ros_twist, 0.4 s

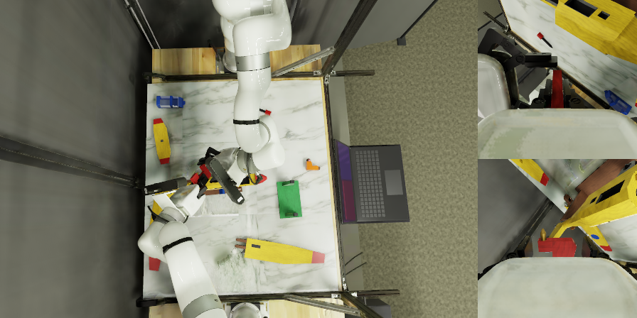R 121 -14 226, 77 6 -64, -48 72 -50, 72. L 135 16 238, -43 -69 -58, 77 6 -64, 12. Camera 16 134 1284, -1 -17 -98, -100 3 0

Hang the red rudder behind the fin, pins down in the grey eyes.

right_twist: {linear: {x: -0.024, y: -0.001, z: 0.020}, angular: {x: 0.00, y: 0.00, z: 0.00}}
right_gripper: {position: 0.073}
left_twist: {linear: {x: 0.000, y: 0.000, z: 0.000}, angular: {x: 0.00, y: 0.00, z: 0.00}}
left_gripper: {position: 0.000}
